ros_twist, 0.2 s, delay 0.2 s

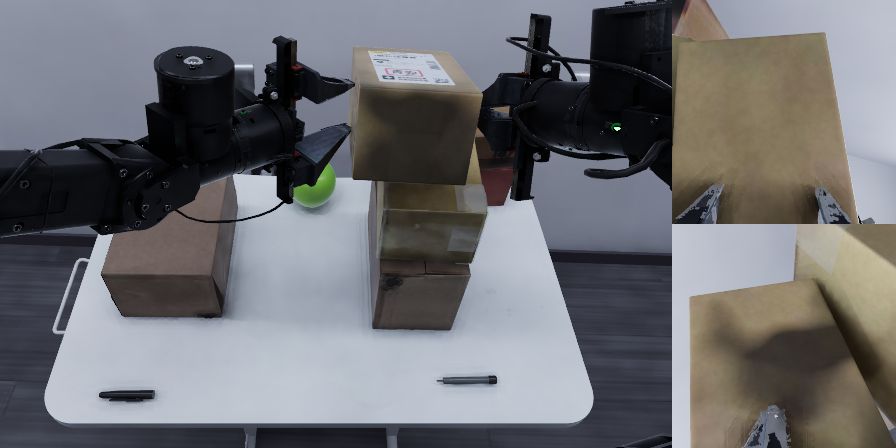R 352 -164 334, 72 49 -49, -57 2 -82, 0. L 359 -28 325, 62 -76 -19, 23 -4 97, 44. Camera -120 -4 698, 65 -3 -76, -2 -100 2

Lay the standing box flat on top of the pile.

right_twist: {linear: {x: 0.014, y: -0.051, z: -0.051}, angular: {x: 0.03, y: -0.01, z: -0.03}}
right_gripper: {position: 0.000}
left_twist: {linear: {x: 0.017, y: -0.049, z: -0.056}, angular: {x: -0.04, y: -0.36, z: -0.10}}
left_gripper: {position: 0.045}
